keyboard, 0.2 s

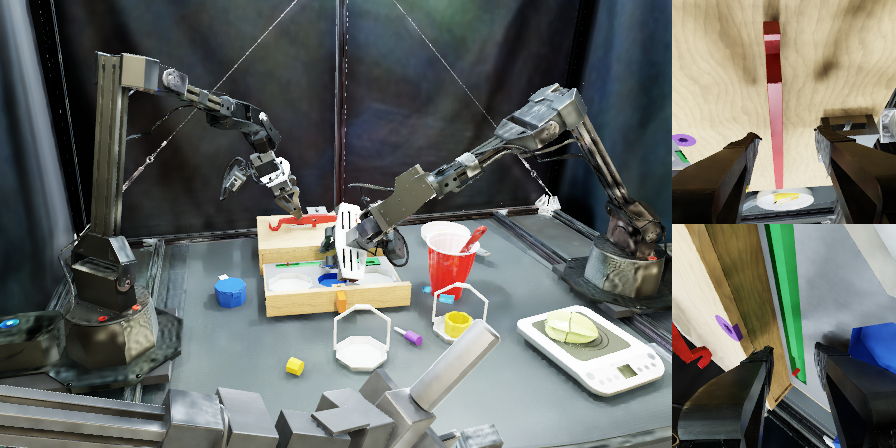R -21 475 948, -45 67 60, 3 68 -74, 23. L -81 422 1072, 34 94 8, -16 -2 99, 33. Camera 525, 0 39 92, 100 -1 0

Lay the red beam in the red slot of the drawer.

R> d1 r3 s5 x1 L> f1 s1
